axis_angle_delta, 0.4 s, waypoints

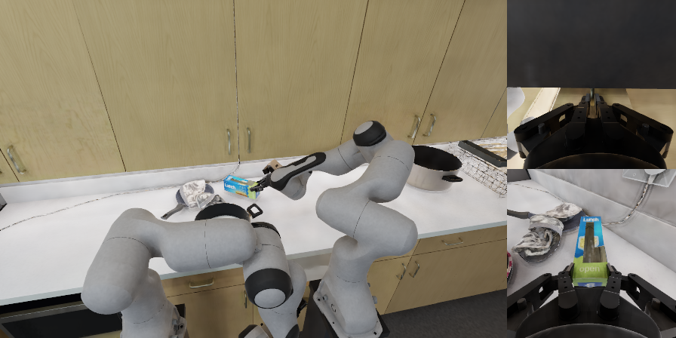R 636 -135 84, 50 63 -60, 78 -62 -1, 49. L 90 -214 -117, 50 -87 4, 2 -3 -100, 8. Camera -451 86 889, 83 -16 -53, -19 -98 0

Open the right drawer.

right position: -0.2 -0.2 0.0; rotation: 0.58 -0.59 -0.57 0.3; gripper: 0.9
left position: -2.4 -0.4 0.2; rotation: 0.93 0.33 -0.14 1.9; gripper: 0.0
